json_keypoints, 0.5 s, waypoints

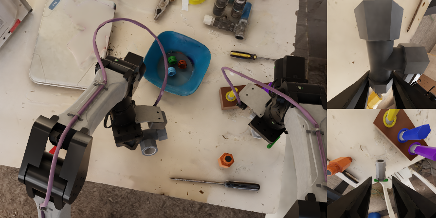R 360 -205 103, 0 -1 -100, 83 -56 1, 41. L 276 120 55, -42 -19 -89, -81 -35 46, 40. Camera 142 12 990, 23 4 -97, 17 -99 0
{"right": {"points": [359.6, -203.5, 223.3, 334.7, -188.0, 102.9, 385.7, -222.2, 103.6]}, "left": {"points": [326.4, 142.1, 161.6, 251.4, 109.2, 68.9, 300.3, 130.5, 41.3]}}

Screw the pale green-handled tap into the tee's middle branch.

{"right": {"points": [357.7, -203.2, 199.3, 333.3, -188.6, 78.9, 383.1, -222.3, 79.7]}, "left": {"points": [325.8, 141.8, 161.4, 267.1, 115.6, 59.5, 283.4, 122.7, 50.3]}}
